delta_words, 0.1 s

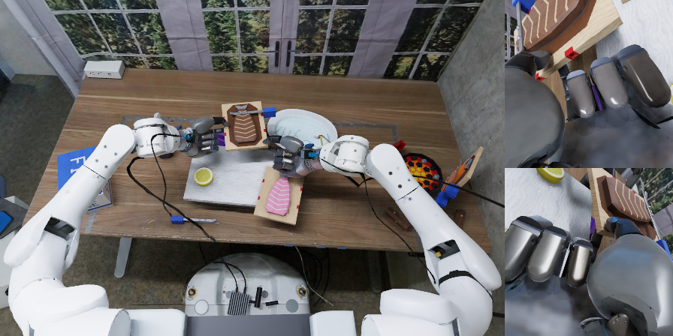R 47 789 544, -93 2 36, 2 -99 12, 7, tips -49 -152 232, -50 -168 231, -25 -143 134, -4 -144 128, 9 -151 122. L -64 790 605, 96 9 28, -8 100 -3, 8, tips -76 150 218, -74 165 219, -40 140 131, -21 144 128, -4 149 121. Camera 986, 1 86 50, 100 -1 0

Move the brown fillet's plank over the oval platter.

R right 0 open 30t497504502i498496502 L left 1 down 1 tipaway 0 close 8i500501500r500500500l500500500
